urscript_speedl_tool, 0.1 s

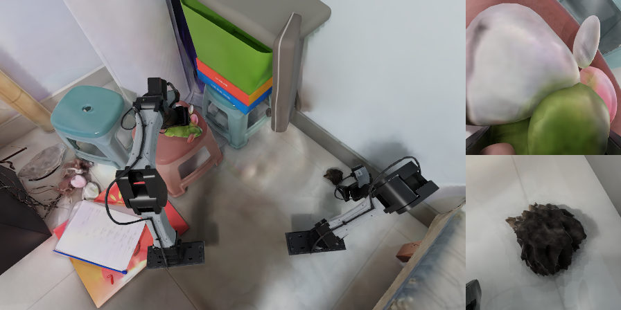R 482 1020 380, -33 71 62, 89 2 46, 98. L -216 774 543, 17 89 42, 98 -20 2, 68. Camera 1089, -2 89 46, 100 2 0

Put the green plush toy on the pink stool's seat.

speedl(in_tool([0.000, 0.000, 0.000, 0.00, 0.00, 0.00]), a=5) # right
rq_move(1) # right
speedl(in_tool([0.000, 0.000, 0.005, 0.00, 0.00, 0.00]), a=5) # left
rq_move(97) # left
